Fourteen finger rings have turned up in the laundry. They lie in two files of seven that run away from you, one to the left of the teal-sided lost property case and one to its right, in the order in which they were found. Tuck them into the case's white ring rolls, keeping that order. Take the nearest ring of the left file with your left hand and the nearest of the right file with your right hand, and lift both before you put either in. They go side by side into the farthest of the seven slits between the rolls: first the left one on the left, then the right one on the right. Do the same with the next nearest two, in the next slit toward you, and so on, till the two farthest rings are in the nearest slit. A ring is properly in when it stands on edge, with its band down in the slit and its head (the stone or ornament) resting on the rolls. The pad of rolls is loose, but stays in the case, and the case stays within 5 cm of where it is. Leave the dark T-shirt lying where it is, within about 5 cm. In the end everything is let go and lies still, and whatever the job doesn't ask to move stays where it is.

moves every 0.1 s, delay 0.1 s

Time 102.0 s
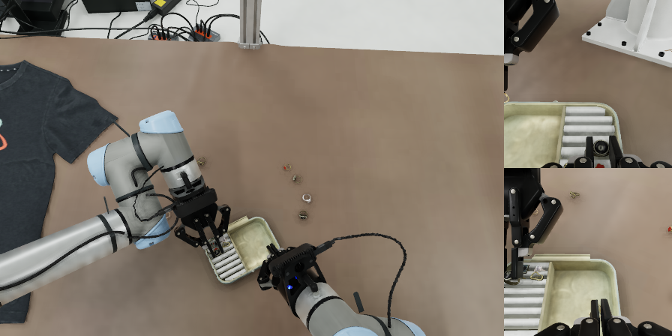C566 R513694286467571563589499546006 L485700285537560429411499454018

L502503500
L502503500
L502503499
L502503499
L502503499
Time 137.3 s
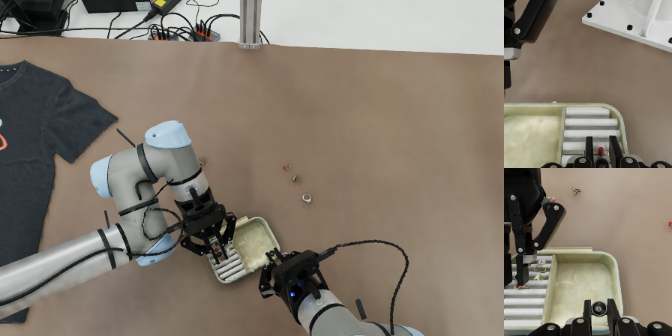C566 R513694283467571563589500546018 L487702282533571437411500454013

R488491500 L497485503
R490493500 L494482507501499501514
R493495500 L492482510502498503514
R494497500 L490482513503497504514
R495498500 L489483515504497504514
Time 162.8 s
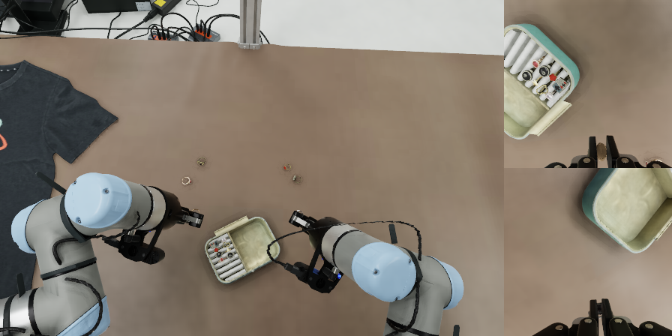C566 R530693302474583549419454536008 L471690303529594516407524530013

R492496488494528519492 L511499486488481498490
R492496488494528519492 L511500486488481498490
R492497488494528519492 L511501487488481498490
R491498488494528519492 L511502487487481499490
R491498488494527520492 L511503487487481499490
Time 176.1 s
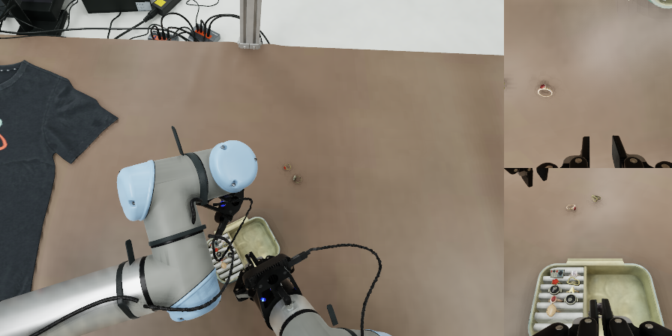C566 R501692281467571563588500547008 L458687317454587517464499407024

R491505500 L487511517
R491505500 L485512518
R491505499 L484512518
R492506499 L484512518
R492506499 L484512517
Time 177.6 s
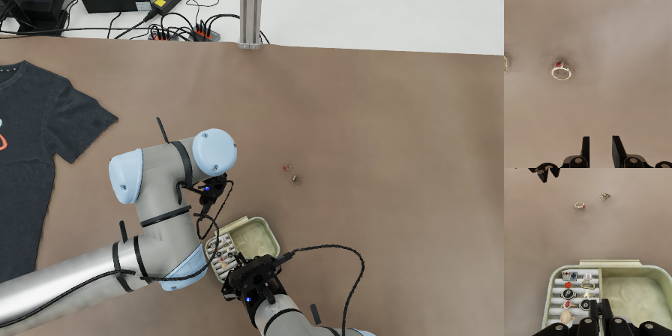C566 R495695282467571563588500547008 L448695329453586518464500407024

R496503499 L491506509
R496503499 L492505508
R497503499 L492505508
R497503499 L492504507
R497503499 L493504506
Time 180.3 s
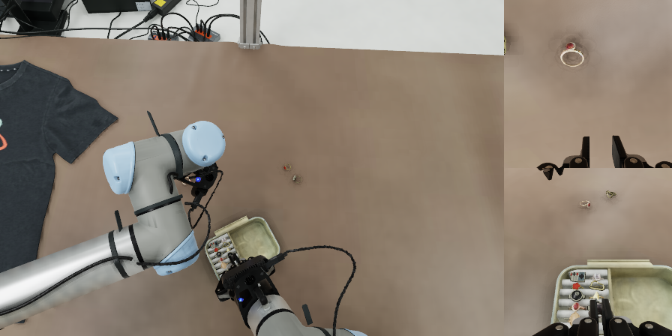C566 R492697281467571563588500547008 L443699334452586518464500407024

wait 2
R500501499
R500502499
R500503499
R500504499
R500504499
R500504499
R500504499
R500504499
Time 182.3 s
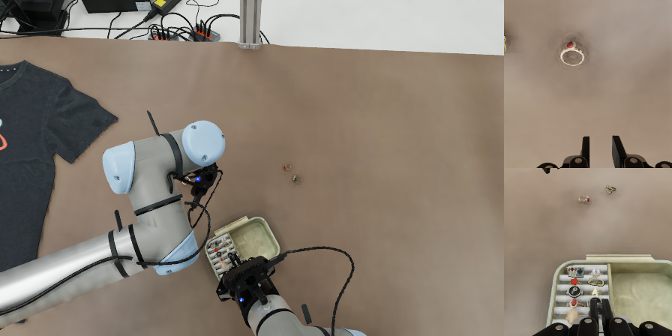C566 R493701282467571563588500547008 L443699334452586518464500407024

R499504499
R500504499
R500504499
R500504499
R499504499
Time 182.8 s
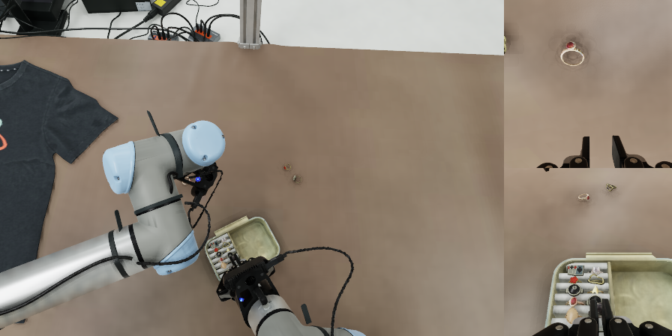C566 R493702282467571563588500547008 L443699334452586518464500407024

R499504499
R499504499
R499503499
R499502499
hold
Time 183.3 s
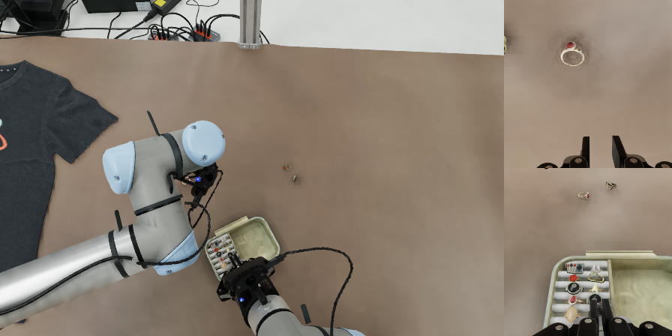C566 R493703282467571563588500547008 L443699334452586518464500407024

hold
hold
R499500499500500500514 L501501500
R500500499500500500506 L502501499
R500500500500500500506 L504501499
R500500500500500500506 L505501499
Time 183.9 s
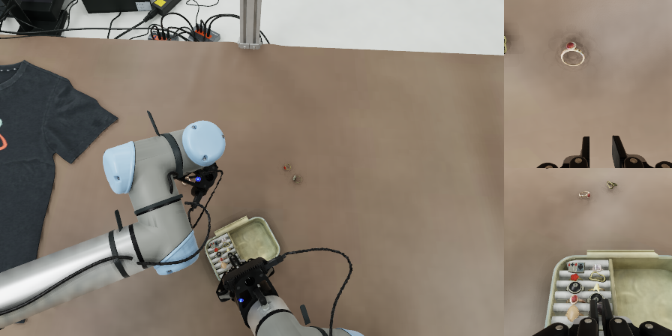C566 R492703281467571563588500547012 L443699334452586518464500407024

R501494501 L505501500
R502489502 L505501500
R503484502 L504501500
R507482505499500499512 L504501500
R510482507499499498512 L503501500
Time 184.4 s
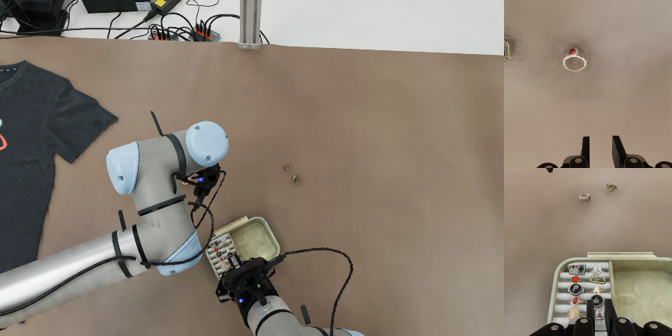C566 R493700281467571563588500547013 L445700334452586518464500407024

R513482510499499497512 L503501499
R515482511498499497512 L502501499
R516482512498499496500 L502501499
R516483512498499496500 L502501500
R514485510498499497500
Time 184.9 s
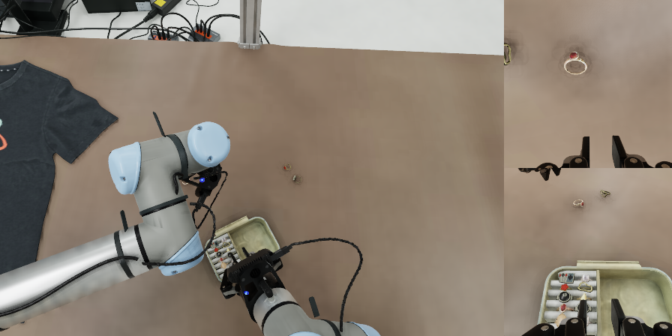C566 R496695284468573561588498548026 L445700334452586518464500407024

R514486510499499497500
R515486511499499497500 L502501500
R516485511499499497500 L502500500
R516484512498499497500 L502500500
R517484512498499497500 L502500500
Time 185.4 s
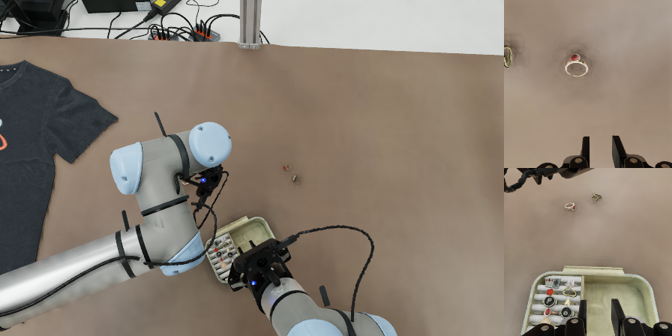C566 R500691287470575560587496549026 L446700334452586518464500407024

R517484513498499497500
R516484512498499497500 L501501499
R516484512498499497500 L501501499
R516484512498499497500
R517484512498499497500 L501500500
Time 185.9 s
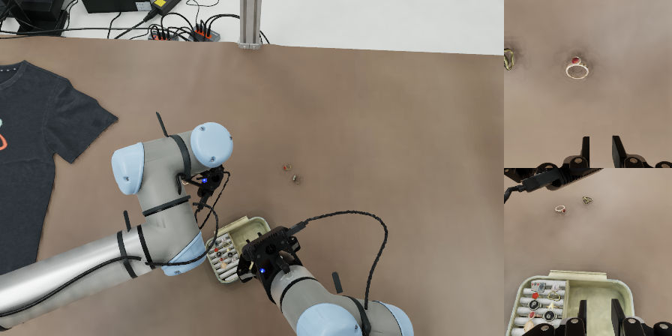C566 R505687290472577558587495550026 L447700334452586518464500407024

R517484512498499496500 L501500500
R517484512498500496500
R517483513498500496500 L501500500
R517484512498499497500 L501501500
R517484512498499497500 L502501500
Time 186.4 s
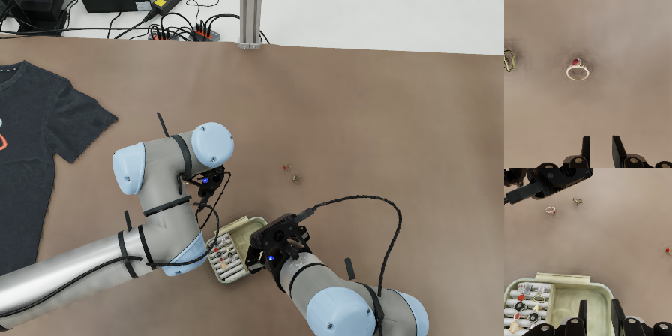C566 R510682294474579556586492550026 L447700334452586518464500407024

R517484512499499497500
R517484512499499497500
R517484512498499497500 L502500500
R517483512498499497500
R517483512498499497500
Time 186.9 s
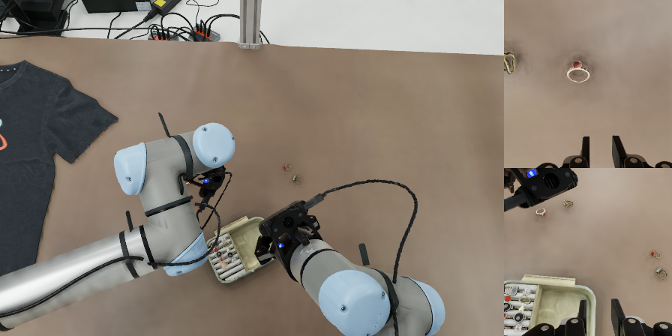C566 R514678297476581554585491551026 L448701334452586518464500407024

R517484512498499497500 L501500500
R517485512497499495500 L502501500
R517487512496498493500 L503501500
R518489513495497491500 L504502500
R518490513494497490500 L505502500
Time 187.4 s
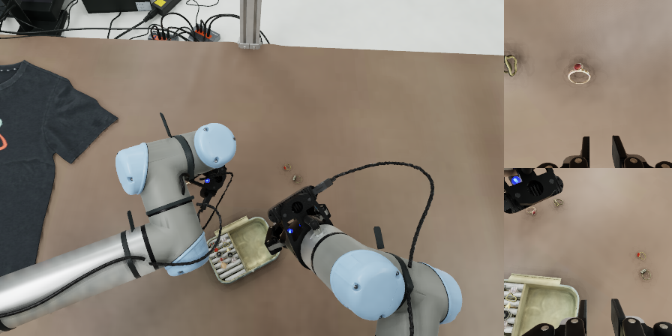C566 R519674300479583552584488553026 L448701334452586518464500407024

R519494514493496490500 L505502500
R520496514493496490500 L505501499
R520500514493496490500 L506501499
R520502513493496490500 L506501499
R519506513493496490500 L506502500
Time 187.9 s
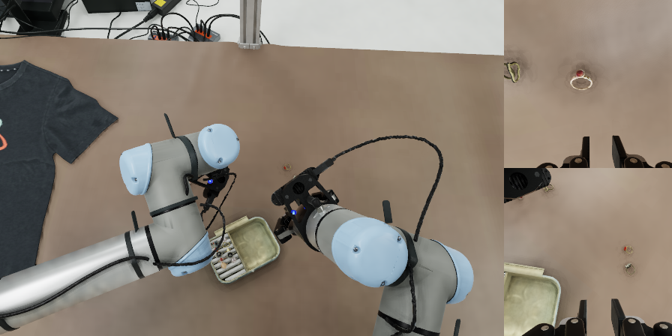C566 R525673304487589545580483557026 L450701334452586518464500407024

R519509513493496489500 L505502500
R518510513492496490500 L505502500
R518511513492496490500 L505502500
R518511512492496490500 L505501500
R518511512492496490500 L506501500
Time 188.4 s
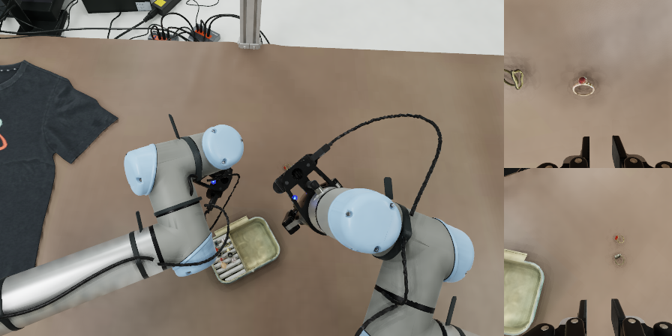C566 R530676308495593537575479562026 L451702334452586518464500407024

R519511512492496490500 L506501500
R519511512492496490500 L506501500
R519511513492496490500 L506502500
R518511513492496490500 L505502499
R518511513492496490500 L505502499
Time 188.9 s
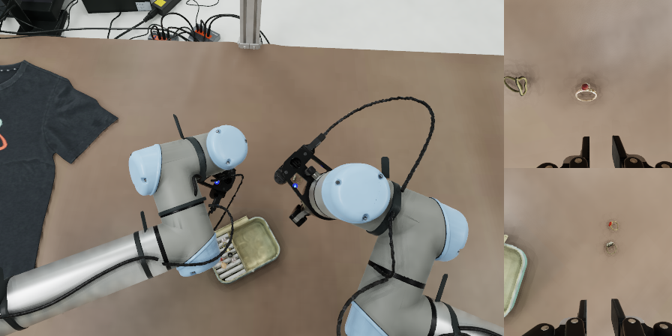C566 R535679311503596529570477567026 L453702334452586518464500407024

R518511512492496490500 L505502499
R518511512491496491500 L505501500
R518511512491496491500 L506501500
R518511512491496491500 L506501500
R518511513491496491500 L506502500
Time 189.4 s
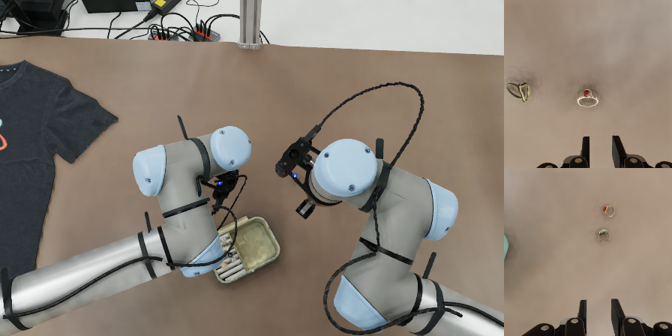C566 R540683315512597521565476572026 L455703334452586518464500407024

R518510513491496491500 L505502500
R518510513491496491500 L505502500
R518510512491496491500 L505502500
R518511512491496491500 L505501500
R518511512491496491500 L506501500
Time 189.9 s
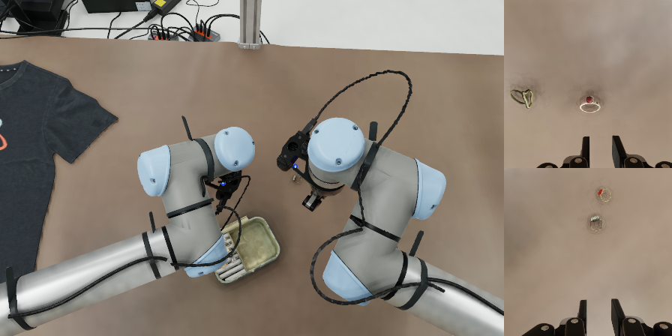C566 R545686318521597513559477577026 L457703334452586518464500407024

R518511512491496492500 L506501499
R518510513491496492500 L506501499
R518510513491496492500 L506502499
R518510513490496492500 L505502500
R518510513490496492500 L505502500
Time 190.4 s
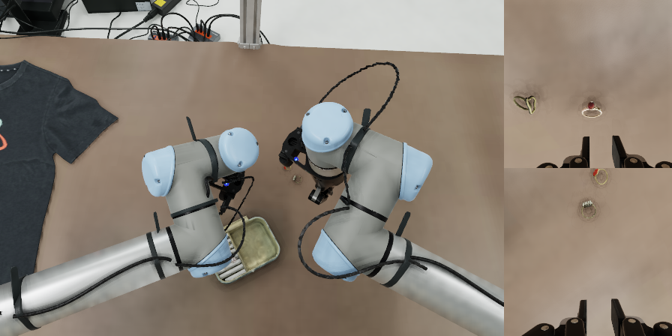C566 R551690322529596505554480582026 L458704333452586518464500407024

R518510512490496492500 L505502500
R518510512490496492500 L505501500
R518510512490496492500 L506501500
R518510512490496492500 L506501500
R518510513490496492500 L506502500
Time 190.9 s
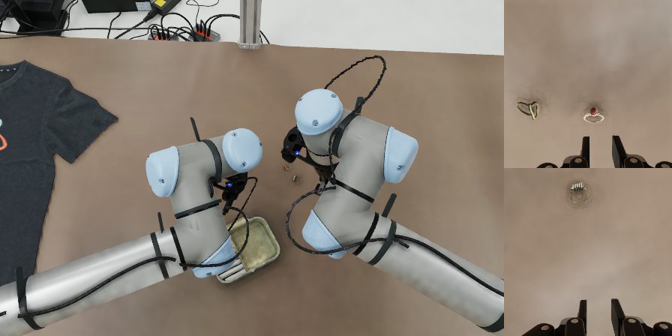C566 R556693325537593496548484586026 L460704333452586518464500407024

R518510512490496493500 L505502500
R514507510492497494500 L504501500
R513507509493497495500 L504501500
R512506509493497495500 L504501500
R512506508494498496500 L504501500
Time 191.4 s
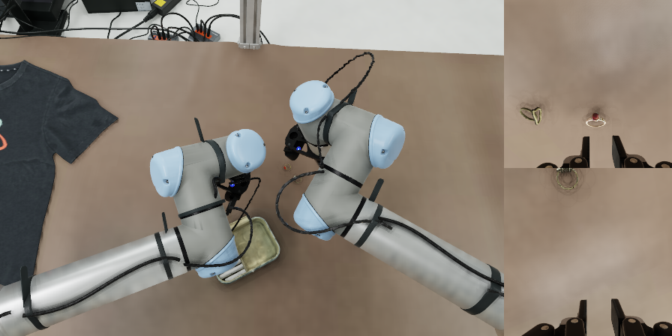C566 R560696328543589490544489589026 L461704333452586518464500407024

R512506508494498496500 L503501500
R511505508494498496500 L503501499
R510505508494498496500 L503501499
R509504507494498496500 L503501500
R509504507495499497500 L502501500
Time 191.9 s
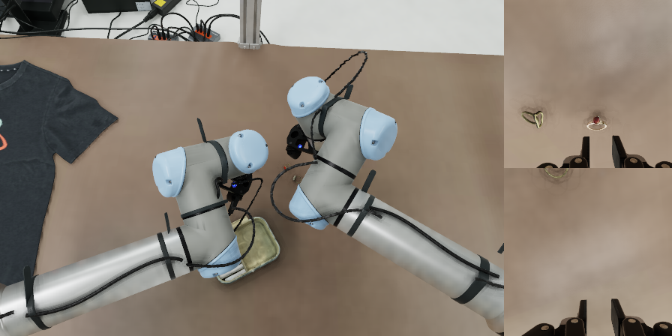C566 R563698330548587485541493591026 L462705333452586518464500407024

R508503506495499497500 L502500500
R507503506496499497500 L502500500
R507503505496499497500
R506502505497499498500 L502500500
R506502505497499498500
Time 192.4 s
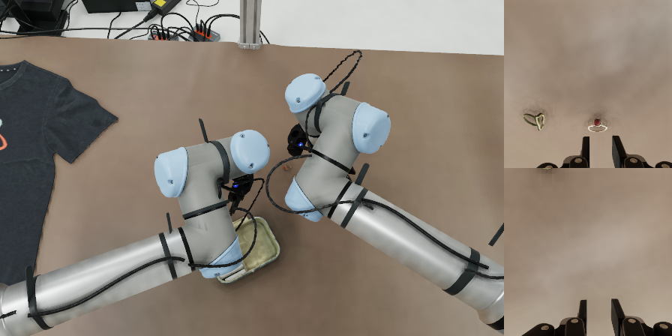C566 R565700331551584482540496592026 L463705333452586518464500407024

R505501504
R505501504 L501501500
R504501504498499499500
R504501504
R504501504498499499500 L501500500
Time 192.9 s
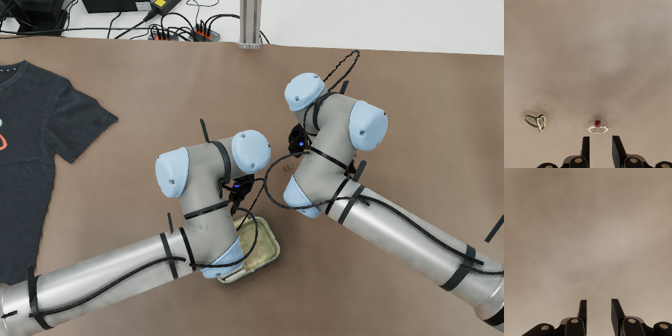C566 R566701332552583480539497592026 L463705333452586518464500407024

R504500504
R504500504498500498500 L501500500
R504500504
R504500504498500498500
R504501504 L501500500
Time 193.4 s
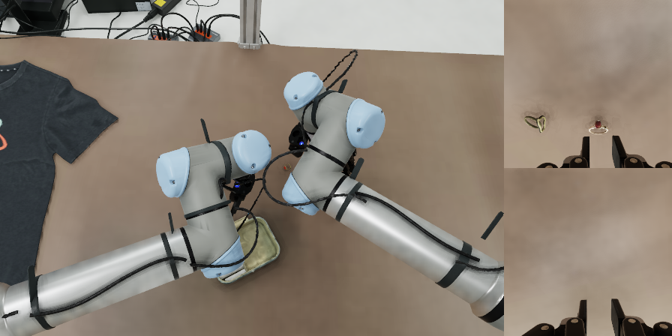C566 R567701333553582479539499592026 L464705333452586518464500407024

R504501503498499499500
R504501503 L501500500
R504500503
R503499503
R502499503
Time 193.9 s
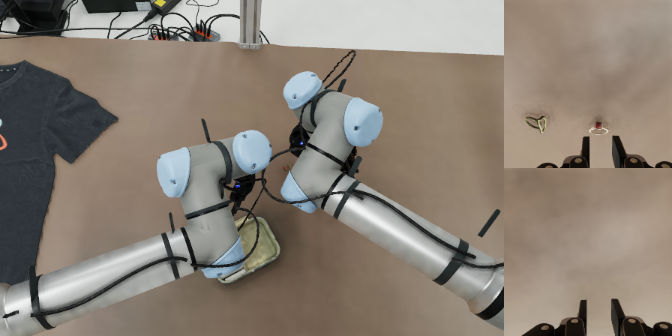C566 R568702333554581478538500593026 L464705333452586518464500407024

R502499502
R501499502
hold
hold
hold
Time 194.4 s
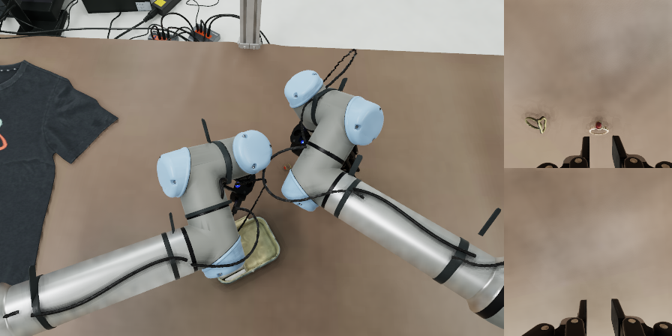C566 R569701334554581478538500593026 L464705333452586518464500407024

hold
hold
L500503500500499500488
L501506500500498500488
L501508500500497500488
L501509500500496500490
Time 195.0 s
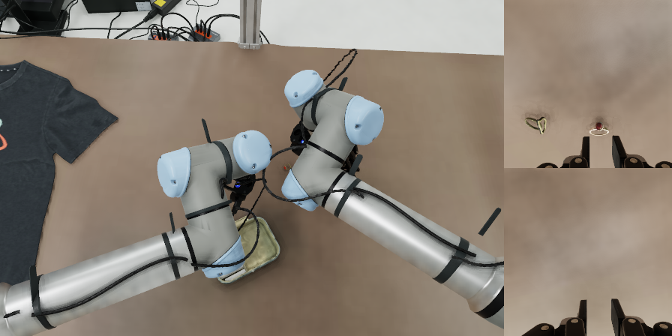C566 R569701334554581478538500593026 L464706333452586518465500406020

L501509499500496500493
L501509499500496500500
L501507500500497500500
L501506500
L501506500
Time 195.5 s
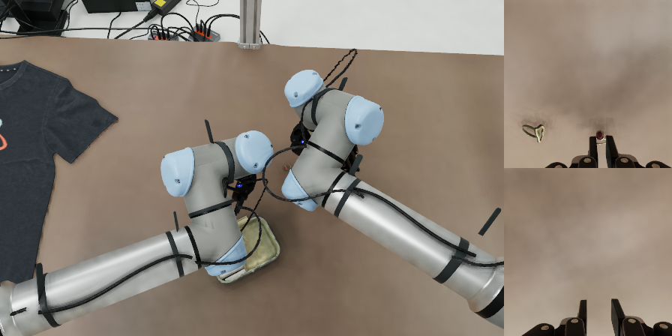C566 R569701334554581478538500593026 L464708333451586516469500405012

L501505500
L501505500
L500505499
L500505499
L500505499
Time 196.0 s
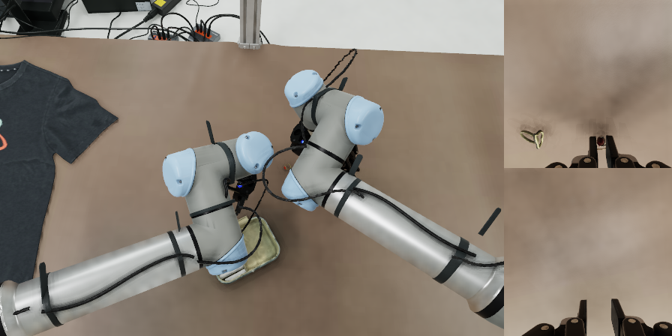C566 R569701334554581478538500593026 L464710333451586516469500405012

L500504500
L499503500
L498502501
L498501501
L497501501
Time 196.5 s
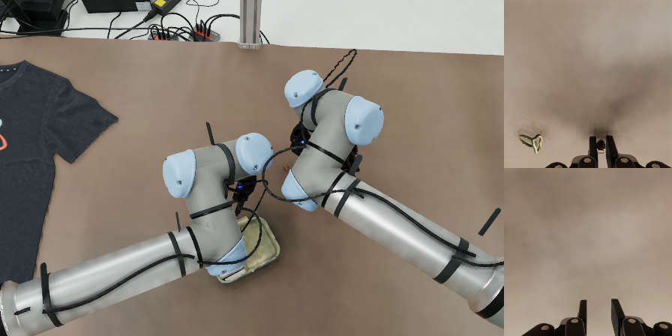C566 R569701334554581478538500593026 L464711333452586516469500405012

L496501501
L495501501
L495501501
L495501501
L496500501
L496500501
L497500501
L497500501
L497500501
L498500501
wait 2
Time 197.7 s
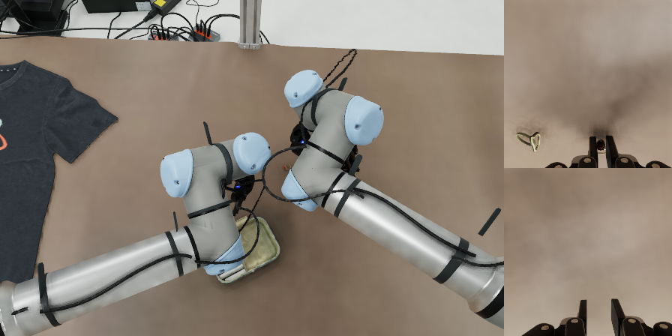C566 R569701334554581478538500593026 L463711334451586516469500405012

hold
hold
L500500500500500500488
L500500500500500500488
L500500500500500500488
hold
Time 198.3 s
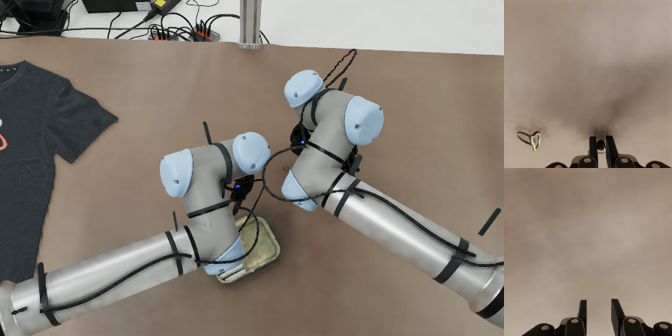C566 R569701334554581478538500593026 L463711334451586516469500405010

L500500500500500500491
L500501500500500500494
L500501500500500500494
L500501500500500500494
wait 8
R497500500 L500495498
R493501500500500502500 L500489496
R491501500 L500485495
R490501500501500503500 L502483492498501498494
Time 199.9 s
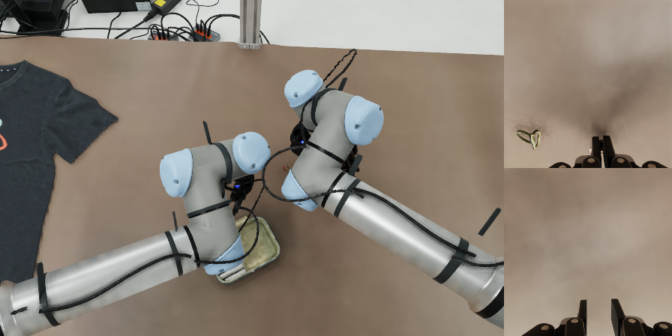C566 R568701334554581478538500593026 L463710333451586516469500405007

R490501500 L502483488497501497494
R491501500 L502483485496502496494
R491501500501500502500 L502483483495502496494
R492501500 L502483482495502496494
R491501501501500503500 L502483482495502496494
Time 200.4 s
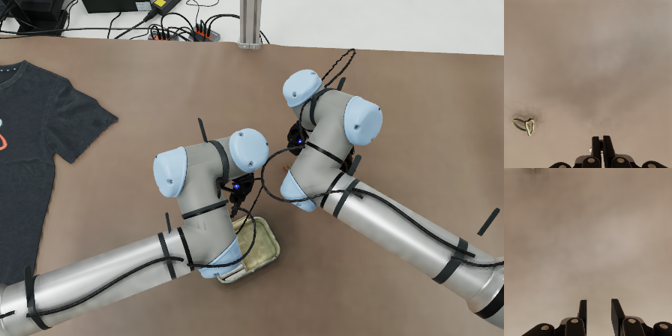C566 R566702334552583479538500592026 L464705329454588513468497405007

R493500500 L502486485496502496494
R493500500 L502486485496502496494
R493500500 L502487484496502496494
R494501500501500502500 L502486483495502496494
R494501500 L503485482495502496494
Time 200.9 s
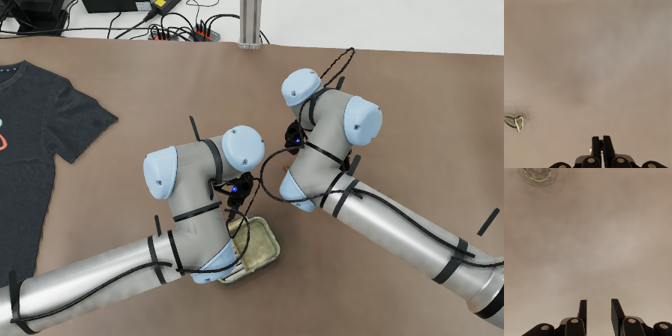C566 R564702334550584479538500592026 L464700325458590510466495406007

R493501500 L503484481495502496494
R494501500501500502500 L503484481495502496494
R494501499 L502485481495502496494
R493501500501500502500 L502485481495502495494
R492502499501500503500 L503486481494503494494
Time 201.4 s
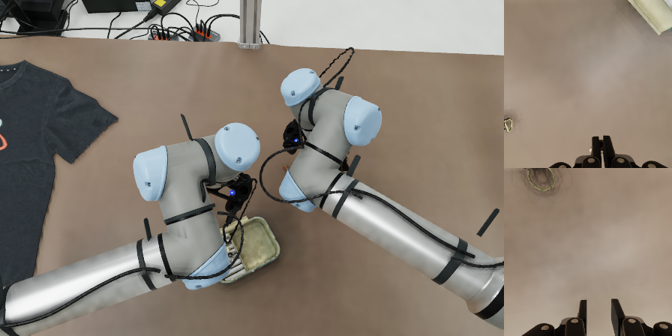C566 R562702334549585480538500592026 L465696319462592506464491407007

R491502499501500503500 L503485480493503493494
R491502499501500503500 L503486481493504493494
R488502500501500504500 L503487480490505491494
R486503500502500504500 L503488479489506489494
R484503500502500505500 L503490478487507487494
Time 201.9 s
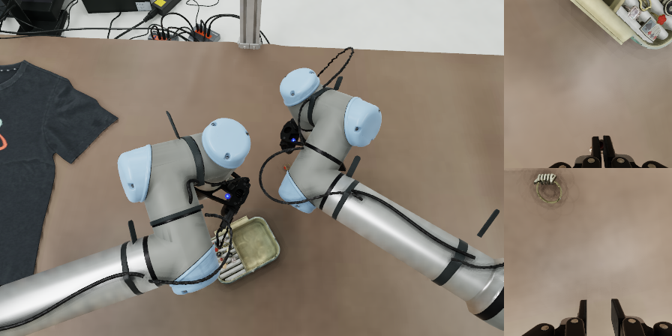C566 R559702334546587481538500592026 L466692313469595499459486410007

R482503500502500506500 L504491478486507485494
R481503500502500506500 L504493477486507484494
R481503500502500506500 L504495477486508484494
R481503500502500506500 L505497476486508483494
R481503500502500506500 L505498476486508483494
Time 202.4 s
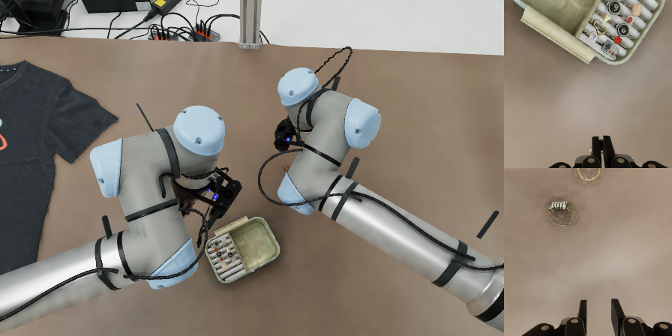C566 R554703335541590483538500592026 L467690306484598487450481416007

R481503500501500503500 L505500476486508483494
R481503500500500500500 L504501476487508483494
R481502500499500497500 L504501476487508482494
R480502500498500496500 L504502476487508482494
R481502500498500495500 L504502476488508482494
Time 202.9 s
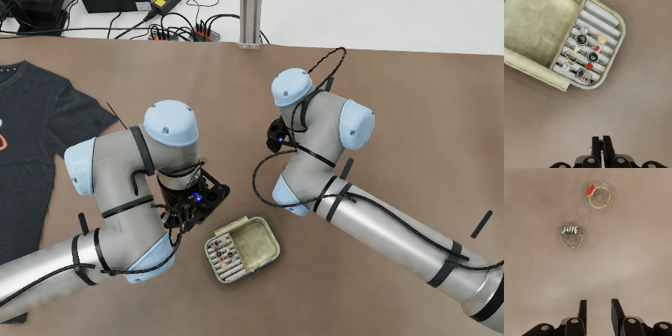C566 R548704335540590483538500592026 L468691299500597474440479423007

R481502500498500494500 L504502476488508481494
R481502500498500494500 L504502476488508481494
R481502500498500494500 L504502477489507482494
R485501500498500495500 L503502482491506486494
R486501500498500496500 L502502483492505487494
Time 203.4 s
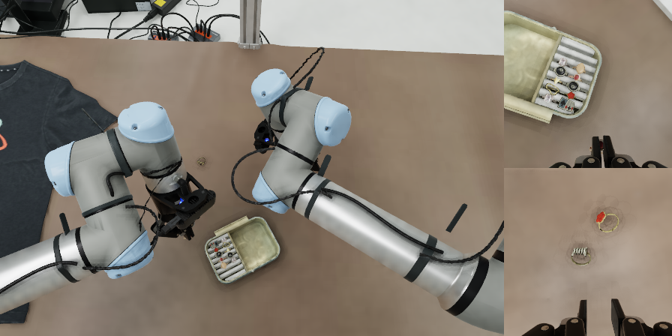C566 R543704335545588481538500592026 L469691292516591462430483430007

R487501500498500496500 L502502484493505487494
R488501500498500496500 L502502485493504488494
R488501500498500496500 L502502486494504488494
R489501500499500496500 L502501486494504488494
R489501500499499496500 L502501487494504489494
